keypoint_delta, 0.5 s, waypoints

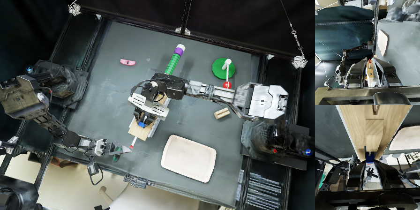R -61 791 133, -25 85 -46, 90 3 -42, 23. L -115 819 29, 98 0 -19, 0 100 0, 17. Camera 936, 0 97 25, 100 0 0

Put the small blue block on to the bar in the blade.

R500500500521501490479499510 L501499500499483500499518500
